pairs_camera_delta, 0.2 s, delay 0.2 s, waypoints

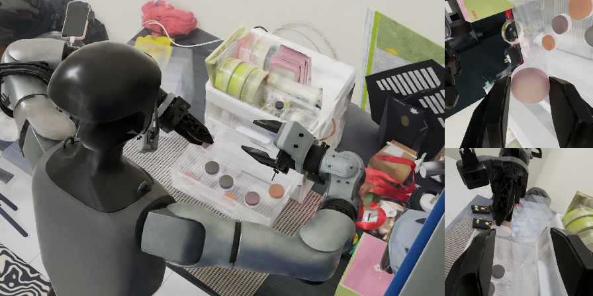R 54 -20 1034, -86 -34 38, 44 -87 23, 43. L -31 -13 1102, 76 62 20, -34 11 94, 28. Camera 1093, 0 -60 -80

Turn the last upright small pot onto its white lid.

R: position x=+4 y=+0 z=+0 rotation rx=+0.1 ry=+0.8 rz=+0.5 grip=+1 | L: position x=+1 y=+43 z=+31 rotation rx=+15.8 ry=-40.0 rz=+20.1 grip=-10
